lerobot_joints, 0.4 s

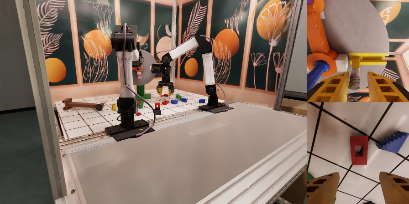R joints 42 101 71 -59 0 100, 244 -99 69, 2 1 -100, -86 -50 -2, 59. L joints -35 84 52 32 -1 -92, 386 34 311, 83 -56 0, 1 2 100, 25. Camera -667 608 328, 80 -54 -26, -55 -83 0
{"right_j1.pos": 41.6, "right_j2.pos": 100.9, "right_j3.pos": 71.3, "right_j4.pos": -58.7, "right_j5.pos": -0.4, "right_j6.pos": 99.7, "right_grip.pos": 63, "left_j1.pos": -35.4, "left_j2.pos": 83.5, "left_j3.pos": 52.2, "left_j4.pos": 31.6, "left_j5.pos": -1.2, "left_j6.pos": -91.6, "left_grip.pos": 26}

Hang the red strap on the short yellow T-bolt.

{"right_j1.pos": 42.3, "right_j2.pos": 103.9, "right_j3.pos": 69.1, "right_j4.pos": -54.7, "right_j5.pos": -0.4, "right_j6.pos": 99.9, "right_grip.pos": 64, "left_j1.pos": -35.4, "left_j2.pos": 83.5, "left_j3.pos": 52.2, "left_j4.pos": 31.6, "left_j5.pos": -1.2, "left_j6.pos": -91.6, "left_grip.pos": 28}
